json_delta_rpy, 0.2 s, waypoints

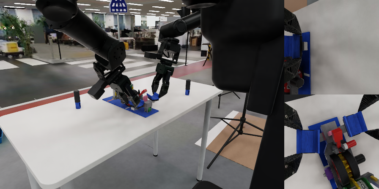R 353 -71 67, 9 27 -96, 94 -34 -1, 54. L 358 98 66, 1 -52 -85, 100 0 1, 54. Camera -232 644 403, 65 -68 -34, -72 -70 0

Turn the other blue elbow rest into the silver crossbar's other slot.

{"right": {"position": {"x": 3.0, "y": -3.1, "z": -1.0}, "rotation": {"roll": -0.5, "pitch": 0.0, "yaw": 9.5}, "grip": 0.13}, "left": {"position": {"x": -0.2, "y": 0.2, "z": -0.1}, "rotation": {"roll": 0.0, "pitch": 0.1, "yaw": -0.1}, "grip": 0.14}}
